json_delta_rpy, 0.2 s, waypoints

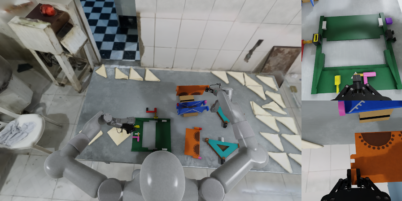R 650 -384 254, 67 6 -74, -4 100 4, 10. L 395 154 106, -3 -71 -71, -100 4 1, 0. Camera 14 45 1227, 49 -1 -87, -1 -100 0

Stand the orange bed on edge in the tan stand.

{"right": {"position": {"x": 13.6, "y": -7.1, "z": -3.5}, "rotation": {"roll": -1.8, "pitch": -2.4, "yaw": 2.5}, "grip": 0.00}, "left": {"position": {"x": 0.1, "y": 0.0, "z": 0.1}, "rotation": {"roll": 0.0, "pitch": -0.1, "yaw": -0.1}}}
